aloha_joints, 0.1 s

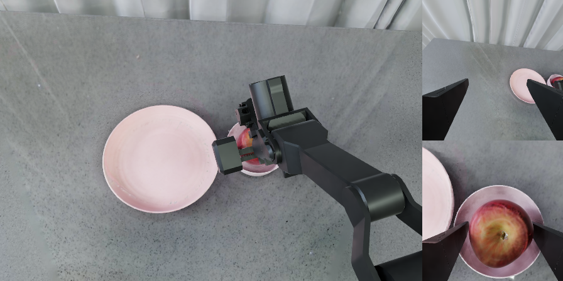R joints 12 128 80 -16 0 0, 482 -151 48, 42 8 -90, 21 -98 0, 86. L joints -1 68 74 -45 -1 -1, 345 249 383, 77 0 -63, 0 -100 0, 86. Camera 159 -34 785, 42 -3 -91, -8 -100 0
[-0.012, 1.190, 1.289, -0.787, -0.011, -0.010, 1.00, 0.203, 2.239, 1.389, -0.281, 0.006, -0.003, 1.00]

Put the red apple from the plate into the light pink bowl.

[-0.012, 1.190, 1.289, -0.787, -0.011, -0.010, 1.00, 0.204, 2.230, 1.399, -0.306, 0.006, -0.003, 1.00]
